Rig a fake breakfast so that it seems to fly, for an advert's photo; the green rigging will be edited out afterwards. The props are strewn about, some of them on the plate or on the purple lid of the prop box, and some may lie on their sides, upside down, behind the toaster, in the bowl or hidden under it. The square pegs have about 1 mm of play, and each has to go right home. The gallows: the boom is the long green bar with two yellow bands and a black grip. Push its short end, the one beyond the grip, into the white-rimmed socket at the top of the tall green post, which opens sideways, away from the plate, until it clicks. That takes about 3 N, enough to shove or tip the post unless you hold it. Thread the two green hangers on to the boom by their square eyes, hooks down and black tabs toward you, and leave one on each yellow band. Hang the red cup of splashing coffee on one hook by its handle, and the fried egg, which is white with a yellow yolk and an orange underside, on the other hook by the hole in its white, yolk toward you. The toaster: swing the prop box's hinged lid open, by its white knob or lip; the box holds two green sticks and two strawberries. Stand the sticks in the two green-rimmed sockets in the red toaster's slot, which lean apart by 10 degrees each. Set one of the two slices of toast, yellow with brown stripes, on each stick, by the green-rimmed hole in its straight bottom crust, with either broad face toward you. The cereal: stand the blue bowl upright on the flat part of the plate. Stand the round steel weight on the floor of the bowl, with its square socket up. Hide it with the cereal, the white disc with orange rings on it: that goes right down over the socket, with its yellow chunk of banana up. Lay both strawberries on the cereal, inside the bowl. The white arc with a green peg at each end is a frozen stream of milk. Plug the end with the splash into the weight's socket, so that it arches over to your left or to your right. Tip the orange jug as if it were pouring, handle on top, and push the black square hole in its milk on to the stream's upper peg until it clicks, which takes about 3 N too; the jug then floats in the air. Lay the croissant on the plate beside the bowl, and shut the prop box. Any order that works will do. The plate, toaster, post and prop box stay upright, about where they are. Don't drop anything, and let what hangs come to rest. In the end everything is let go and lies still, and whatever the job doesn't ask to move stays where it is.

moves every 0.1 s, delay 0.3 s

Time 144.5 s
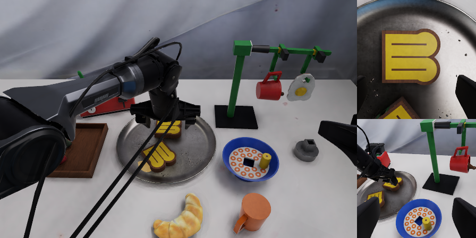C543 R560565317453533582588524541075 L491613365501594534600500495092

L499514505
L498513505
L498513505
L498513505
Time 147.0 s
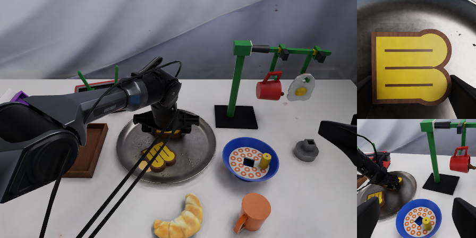C543 R560565317453533582588524541075 L491622367502594534600500495073

L539464517510490465490
L540456525514484456490
L535449529516479453490
L519441533517475454490
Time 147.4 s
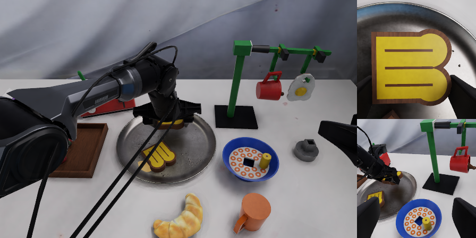C543 R560565317453533582588524541075 L496612370516591539598482500073

L506435536517472455490
L485433537518469457490
L470432537519466460490
L450435532519463463490
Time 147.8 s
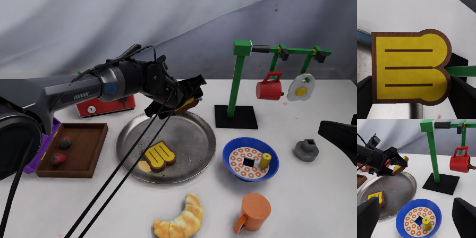C543 R560565317453533582588524541075 L504602377541571557580442515073

L437438527519461465490
L424446521519460469490
L417453517518459472490
L411467514518458476490
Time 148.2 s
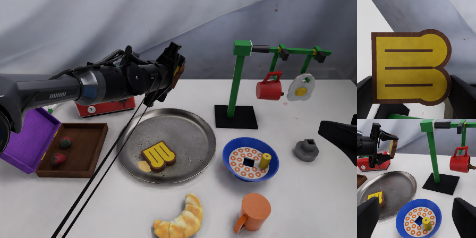C543 R560565317453533582588524541075 L491583390533537587534410525073

L408477511517457479490
L407490506516457483490
L408504501514456485490
L423510496511462489490
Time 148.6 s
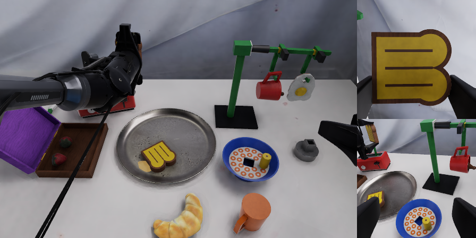C543 R560565317453533582588524541075 L463572395495514599497401514073

L437509491510468492490
L464503493507481495490
L484497496504491497490
L497494500503497499490
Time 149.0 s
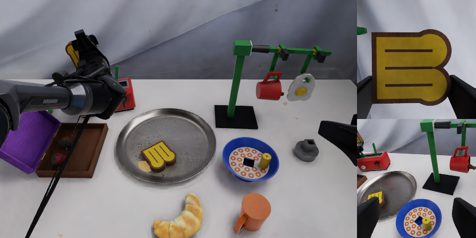C543 R560565317453533582588524541075 L438576395457506590483402499073

L502493501
L502493501
L502494501
L502496501
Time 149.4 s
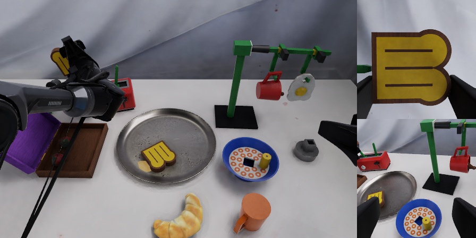C543 R560565317453533582588524541075 L431577394447504584481402493073

L501498501
hold
hold
hold
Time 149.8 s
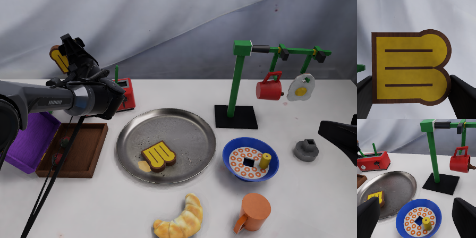C543 R560565317453533582588524541075 L431576394446503584480402491073

L501502501498500500490
L503504503
L504507504497499500490
L505507504497500500490
L504506502
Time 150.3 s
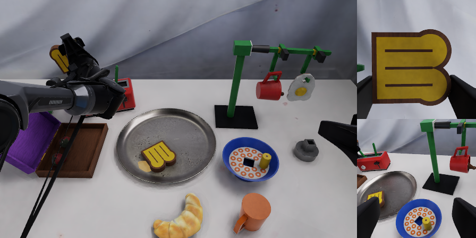C543 R560565317453533582588524541075 L431576394445503584480402491073

L504503501
L503502501
L503502501
L504502501
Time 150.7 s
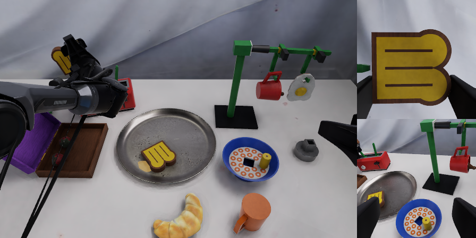C543 R560565317453533582588524541075 L431577395444505583481402493073

L503502501
L503502501
L502501501
hold
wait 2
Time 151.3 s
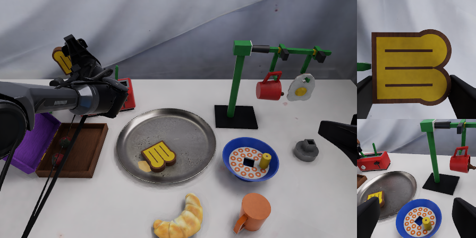C543 R560565317453533582588524541075 L432577395445505583481402493073

hold
L498500500500500499490
L496500499
L497501500
L498502499
L500503499
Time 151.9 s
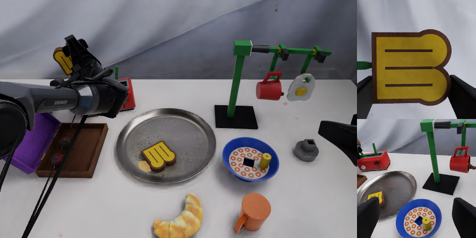C543 R560565317453533582588524541075 L432578395446506584480402494073

L500504499
L500506500
L500507500
L500508500
L500507500
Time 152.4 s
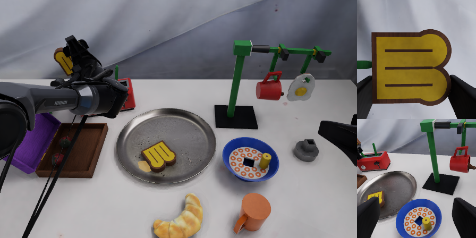C543 R560565317453533582588524541075 L432579395446506584480402495073

L501506500
L501505500
L501504500
L500501500
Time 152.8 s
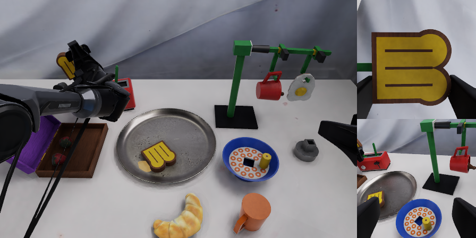C543 R560565317453533582588524541075 L433582396446508584479402496073

hold
hold
hold
hold
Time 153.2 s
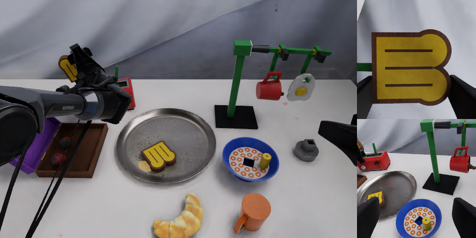C543 R560565317453533582588524541075 L433584396446508584479402495073

hold
hold
hold
hold
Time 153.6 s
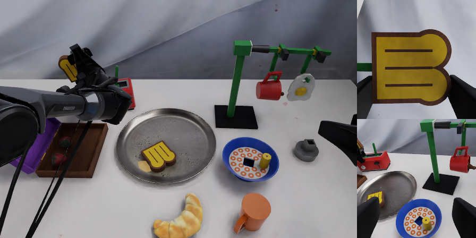C543 R560565317453533582588524541075 L433584396445507584479402494073

hold
L499500499500500500522
L500500499500500500522
L506500489500500500517
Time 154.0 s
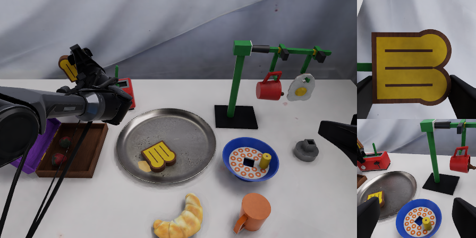C543 R560565317453533582588524541075 L433584396445506584479402494073

L513500479
L517499476499501499500
L518495478
L518494487500504497500
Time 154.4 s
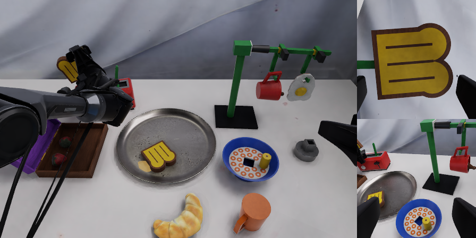C543 R560565317453533582588524541075 L435585393446506584480402495093

L519495495500507497500
L539495509499517495500
L560494520497527494500
L579494521494535495500
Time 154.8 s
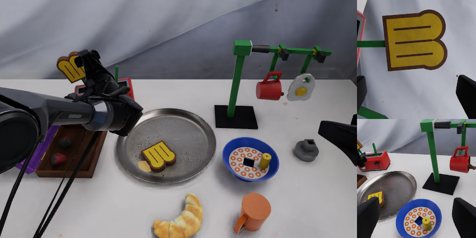C543 R560565317453533582588524541075 L442583388449506586479402495093

L588492517493538496500
L590492507492539498500
L590494500491539499500
L588498488488539503500
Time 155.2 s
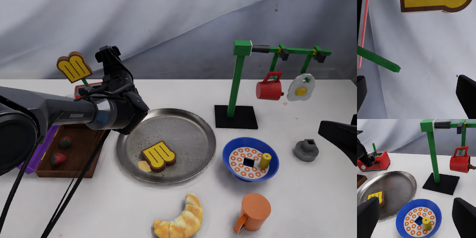C543 R560565317453533582588524541075 L464584394480513597475403508093

L587501479486539506500
L581506466484539510500
L575511456482539514500
L559517446479537520500
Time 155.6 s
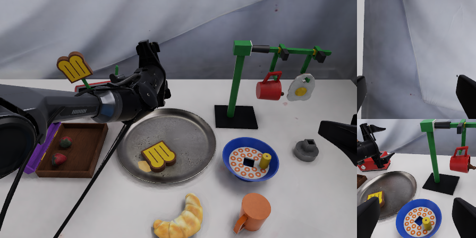C543 R560565317453533582588524541075 L489584393517524596483405527093

L545522440478535525500
L519527438477529532500
L500529438478524537500
L473531444479517541500
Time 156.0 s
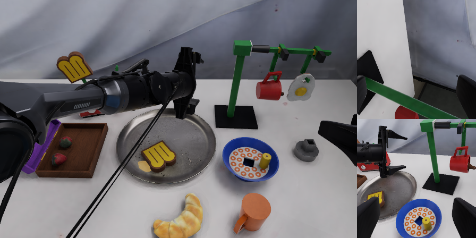C543 R560565317453533582588524541075 L513590379549548573515413547093

L455532450481512544500
L438531459484506547500
L428529465486502549500
L433520474490499543500
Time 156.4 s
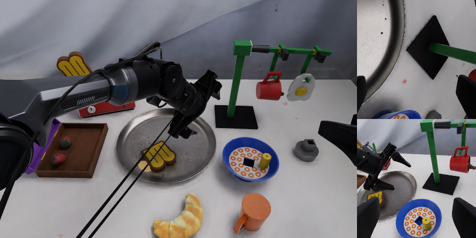C543 R560565317453533582588524541075 L511603358533585541565448555093

L440514480493497536500
L462507487496497522500
L479502492497497511500
L490502494497498505500
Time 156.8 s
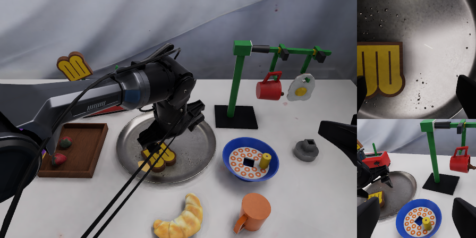C543 R560565317453533582588524541075 L490610349490595530582491556093

L493503494497498503500
L494502495497498502500
L494502495498498502500
L495501496
